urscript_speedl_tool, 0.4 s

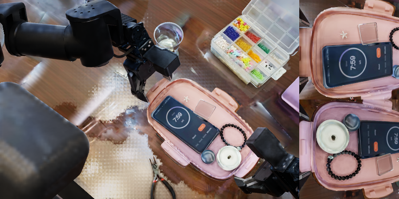R 240 895 181, -35 88 32, 68 0 73, 81. L 17 898 392, 34 88 -32, -69 0 -73, 80. Camera 1027, 0 93 37, 100 0 0

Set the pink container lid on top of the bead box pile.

speedl(in_tool([0.000, -0.001, 0.000, 0.00, 0.00, 0.00]), a=5) # right
rq_move(124) # right
speedl(in_tool([-0.003, -0.001, 0.003, 0.00, -0.01, -0.01]), a=5) # left
rq_move(123) # left
